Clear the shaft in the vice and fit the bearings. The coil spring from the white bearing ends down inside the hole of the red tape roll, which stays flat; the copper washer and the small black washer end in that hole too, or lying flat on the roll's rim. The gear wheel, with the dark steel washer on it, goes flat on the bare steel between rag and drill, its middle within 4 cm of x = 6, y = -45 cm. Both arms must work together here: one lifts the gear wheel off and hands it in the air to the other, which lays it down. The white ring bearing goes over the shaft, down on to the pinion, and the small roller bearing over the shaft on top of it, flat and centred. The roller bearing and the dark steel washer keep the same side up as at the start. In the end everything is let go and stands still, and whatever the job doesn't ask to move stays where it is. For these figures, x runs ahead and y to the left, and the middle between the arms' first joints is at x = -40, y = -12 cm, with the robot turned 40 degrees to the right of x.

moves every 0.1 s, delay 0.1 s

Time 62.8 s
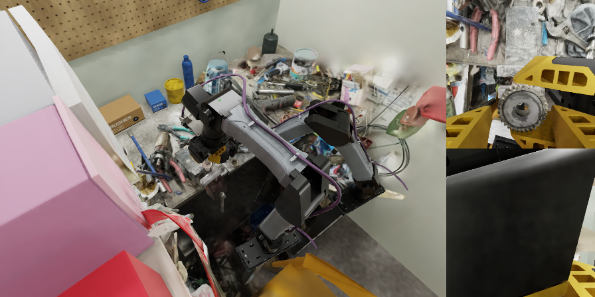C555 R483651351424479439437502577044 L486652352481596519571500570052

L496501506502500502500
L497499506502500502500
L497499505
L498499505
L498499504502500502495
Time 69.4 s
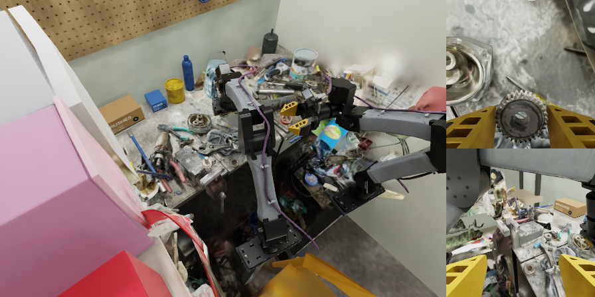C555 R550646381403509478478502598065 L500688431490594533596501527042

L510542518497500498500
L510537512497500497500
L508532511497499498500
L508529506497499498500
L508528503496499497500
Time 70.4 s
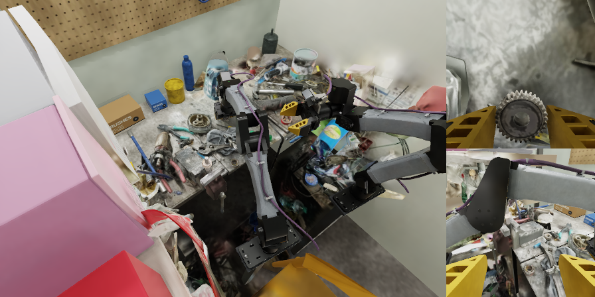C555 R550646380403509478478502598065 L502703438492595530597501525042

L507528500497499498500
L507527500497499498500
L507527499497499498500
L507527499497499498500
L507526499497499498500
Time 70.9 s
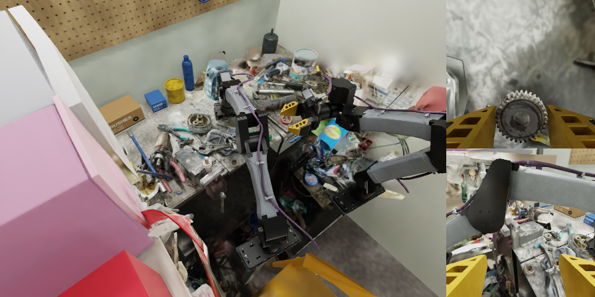C555 R550646380403509478478502598065 L502704438492595530597501525042

L508526499497499498500
L507524498497499498500
L505518498498499498500
L502508499
L500502500
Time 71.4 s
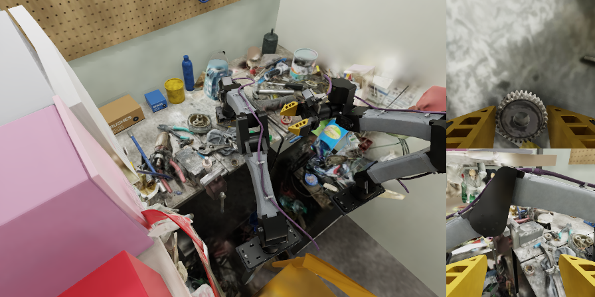C555 R550646380403509478478502598065 L504710438492596528597500525042

L501503498
L501503498
L501503497
L500503497
L500503497
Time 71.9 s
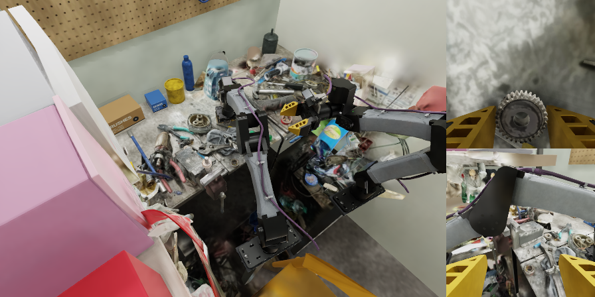C555 R550646380403509478478502598065 L503710439492595529597500526042

L500503497
L500502497
L500502497
L500502497
L500503497498500499515
L500502497498500499515
L500501497499500500509
L500501498
L499501497
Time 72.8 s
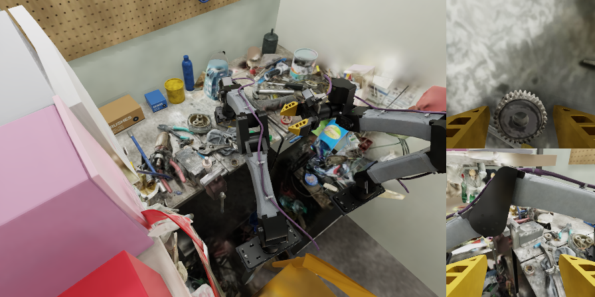C555 R550646380403509478478502598065 L504710439493595529597500526056

L500501497
L500489498
L500477498501500500500
L499459497505500501500
L497442498510500502500
L486432486509500503500
L474423482510501503500
L475431492511501503495
L469444487507501503495
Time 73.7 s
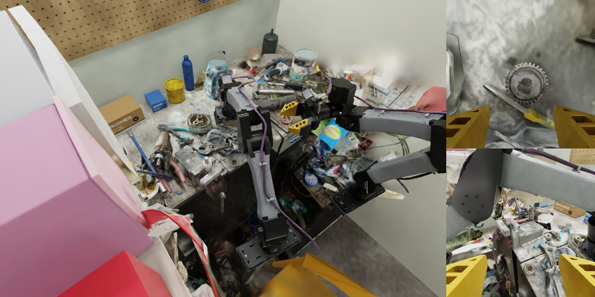C555 R550646380403509478478502598065 L502702432493596528596500526055

L471459479502503502492
L473468471498504501495
L479468474499504501500
L477462474499504501500
L476458473500505501500
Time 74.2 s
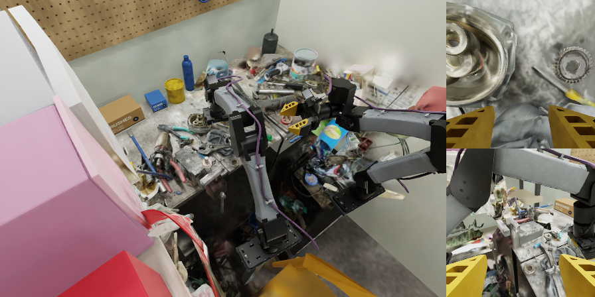C555 R550646380403509478478502598065 L490699424492597524596501528047

L473457470499505501500
L477458476501504501500
L477458475501504501500
L477458474501505501500
L474456471500506502500
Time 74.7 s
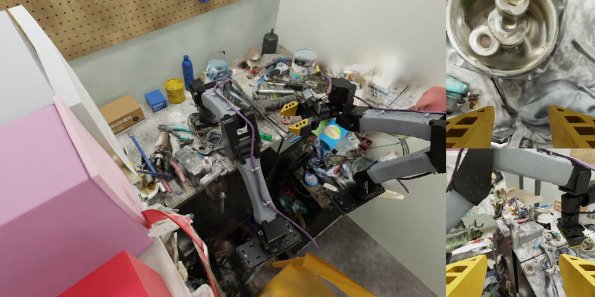C555 R550646380403509478478502598065 L480697413495598517596501527047

L477456477502505502500
L475460476501505502500
L474462477500505501500
L473465476499505500500
L477479480498504500500
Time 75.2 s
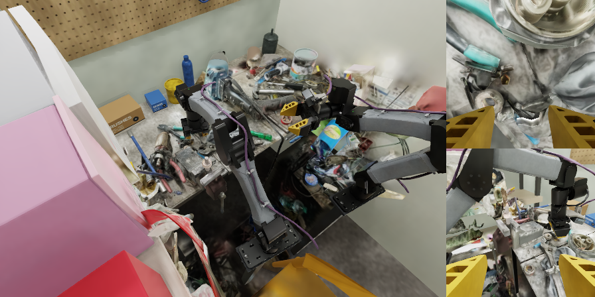C555 R550646380403509478478502598065 L470694402496599511597501526047

L485499483497504498500
L494513487495504496500
L496516491496504496500
L498511493497504497500
L498506495499504498500
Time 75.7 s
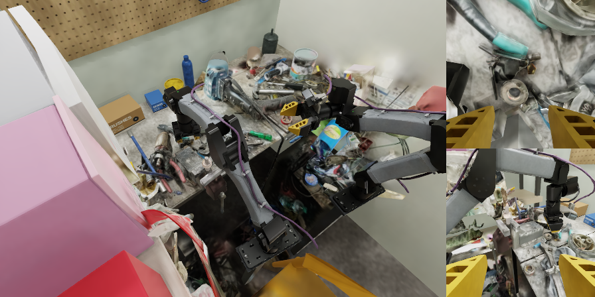C555 R550646380403509478478502598065 L464695398498600508597500525047

L497503495
L496504495
L495504497
L494503499
L494503500
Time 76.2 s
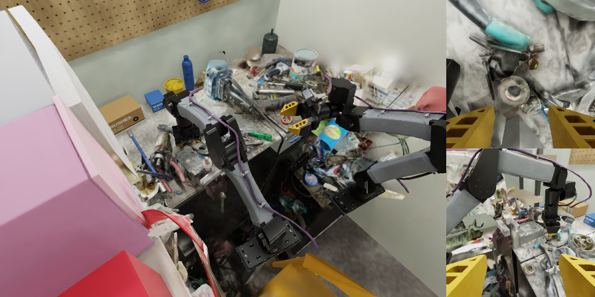C555 R550646380403509478478502598065 L464699395500600505597499524047

L494500502503502501500
L495498502503502501500
L495495503503502501500
L496494502
L496493502
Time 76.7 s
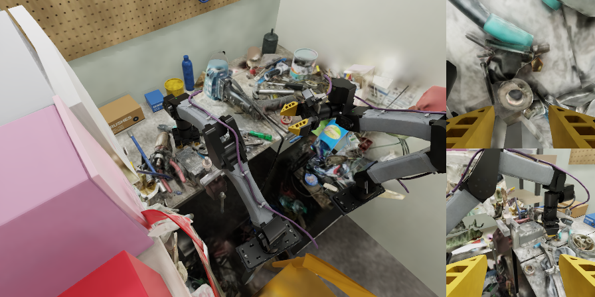C555 R550646380403509478478502598065 L463701395500600505597499524047

L496493502
L496493502
L497493502
L496493502
L496493502
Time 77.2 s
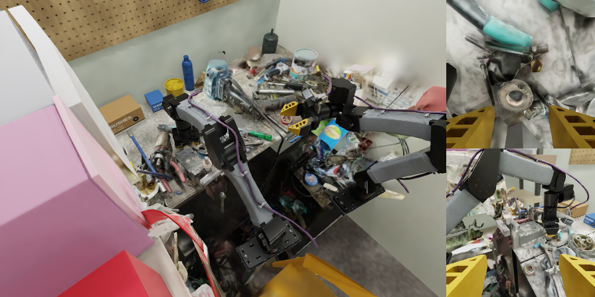C555 R550646380403509478478502598065 L463701395501600506598498522047

L496494502
L496494502
L496494502
L496495501
L497496500
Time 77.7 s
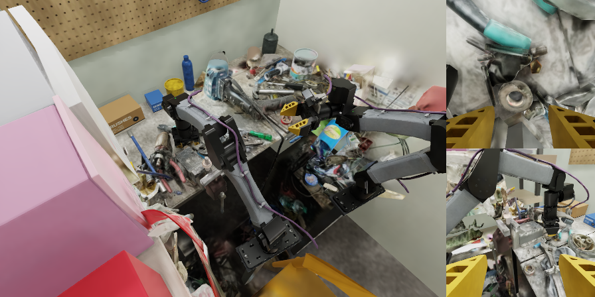C555 R550646380403509478478502598065 L463701395501600507598497521047

L498497499
L498498499
L499498499
L499498499
L498498499
L499498499
L499498499
L499498499
L499498499
L499498499
L499498499
L497504499
L496509498
L495513498
L495516498
L495517497
L495519497
L495520497
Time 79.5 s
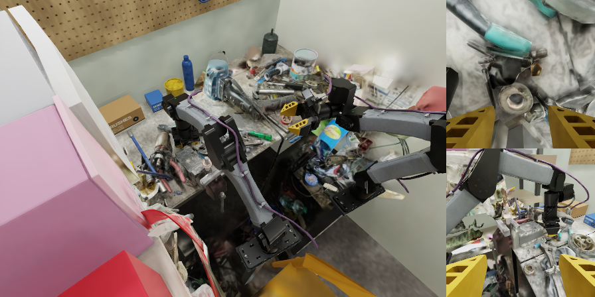C555 R550646380403509478478502598065 L463702396501600508598497521046

L495518497
L495519496
L495521496
L495521496
L495518496
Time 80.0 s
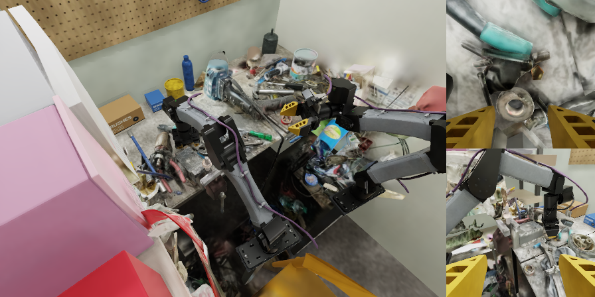C555 R550646380403509478478502598065 L463704396501600509598497521046

L495516496
L495516496
L495515496
L495515496
L495513496
L496511496498499500495
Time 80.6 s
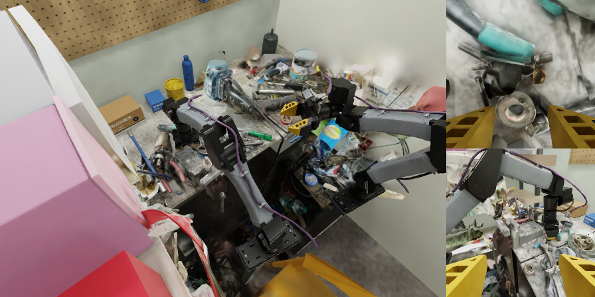C555 R550646380403509478478502598065 L463705396501600509598497521046

L496511496498499500495
L497510496498499500492
L499510496497499500492
L500510496497499499492
L501510496498499499492
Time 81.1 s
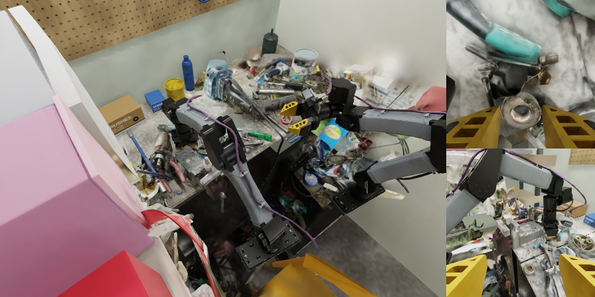C555 R550646380403509478478502598065 L462705396499600510598499521034

L501510496498499499492
L501510496498499499492
L502510496497499498492
L502510496497499498492
L502510496497499498492
